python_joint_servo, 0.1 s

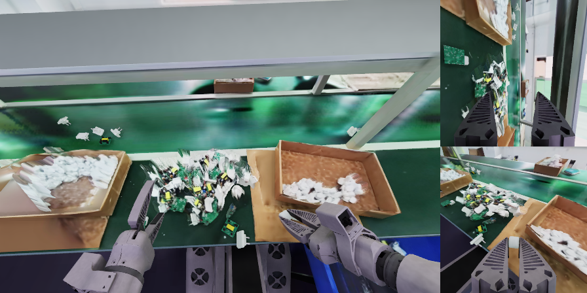R joints -115 -64 18 -156 95 -59 -35, 350 -125 97, 52 37 -77, 56 -83 -2, 28. L joints 152 -17 -14 -163 -98 20 26, 365 263 182, 93 0 -38, 38 1 93, 119. Camera 212 67 646, 60 3 -80, 2 -100 -2
right.servo_j([-2.006, -1.120, 0.313, -2.718, 1.664, -1.037, -0.617])
right.gripper.move(0.028)
left.servo_j([2.657, -0.302, -0.238, -2.838, -1.717, 0.341, 0.461])
left.gripper.move(0.119)

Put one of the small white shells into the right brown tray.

right.servo_j([-1.894, -1.201, 0.422, -2.619, 1.826, -1.090, -0.573])
right.gripper.move(0.000)
